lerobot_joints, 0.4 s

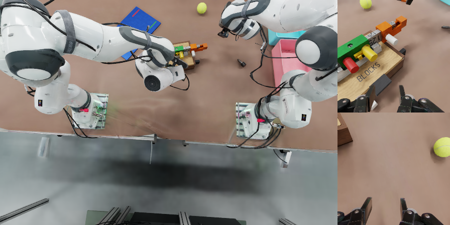R joints -96 -10 126 -143 54 166 -95, 495 -279 132, 30 27 -92, 94 -27 23, 47. L joints -89 10 16 -135 79 156 -117, 206 -30 141, 58 -34 -74, -50 -87 0, 40. Camera -246 9 1035, 22 1 -98, 6 -100 0
{"right_j1.pos": -95.8, "right_j2.pos": -10.3, "right_j3.pos": 125.8, "right_j4.pos": -142.8, "right_j5.pos": 53.8, "right_j6.pos": 166.3, "right_j7.pos": -94.9, "right_grip.pos": 55, "left_j1.pos": -89.4, "left_j2.pos": 9.6, "left_j3.pos": 16.1, "left_j4.pos": -135.0, "left_j5.pos": 78.9, "left_j6.pos": 156.2, "left_j7.pos": -117.0, "left_grip.pos": 47}

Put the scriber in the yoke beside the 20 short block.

{"right_j1.pos": -115.2, "right_j2.pos": -19.1, "right_j3.pos": 136.6, "right_j4.pos": -134.8, "right_j5.pos": 93.0, "right_j6.pos": 161.0, "right_j7.pos": -128.0, "right_grip.pos": 55, "left_j1.pos": -89.4, "left_j2.pos": 9.6, "left_j3.pos": 16.1, "left_j4.pos": -135.0, "left_j5.pos": 78.9, "left_j6.pos": 156.2, "left_j7.pos": -117.0, "left_grip.pos": 47}
